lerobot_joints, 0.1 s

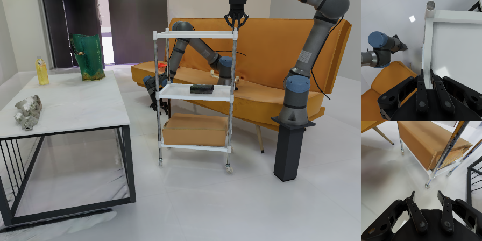R joints -89 -140 -106 -41 133 -129, 527 -334 217, -21 68 -70, 87 46 18, 65. L joints -125 -74 -85 -112 96 -99, 218 98 807, 5 8 -100, 89 -46 0, 19. Camera 1017 1517 910, -30 -88 -36, -95 32 -1
{"right_j1.pos": -89.3, "right_j2.pos": -139.8, "right_j3.pos": -106.0, "right_j4.pos": -40.8, "right_j5.pos": 132.8, "right_j6.pos": -128.9, "right_grip.pos": 74, "left_j1.pos": -125.5, "left_j2.pos": -73.6, "left_j3.pos": -84.9, "left_j4.pos": -112.3, "left_j5.pos": 95.8, "left_j6.pos": -99.1, "left_grip.pos": 22}

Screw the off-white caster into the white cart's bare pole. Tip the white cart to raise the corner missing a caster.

{"right_j1.pos": -89.3, "right_j2.pos": -139.8, "right_j3.pos": -106.0, "right_j4.pos": -40.8, "right_j5.pos": 132.8, "right_j6.pos": -128.9, "right_grip.pos": 75, "left_j1.pos": -125.3, "left_j2.pos": -74.1, "left_j3.pos": -84.6, "left_j4.pos": -112.0, "left_j5.pos": 95.9, "left_j6.pos": -99.0, "left_grip.pos": 0}
